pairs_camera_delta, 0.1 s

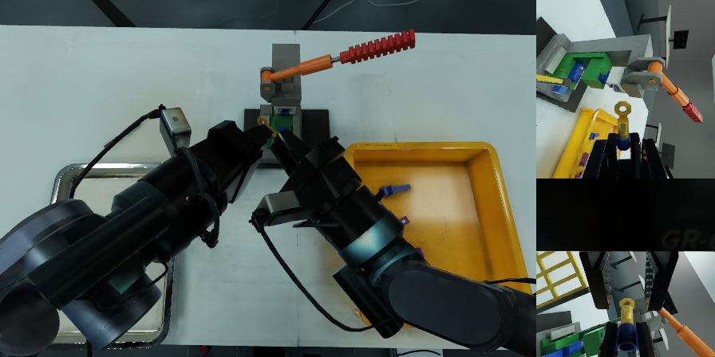R 22 -49 422, -63 -74 25, 32 -54 -78, 15. L -16 -48 404, 60 -53 60, 32 -53 -78, 31. Camera 612, 1 -29 -96

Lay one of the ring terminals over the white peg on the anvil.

R: grip=-15 | L: position x=-4 y=+1 z=-1 rotation rx=+0.0 ry=-0.4 rz=-0.2 grip=+1
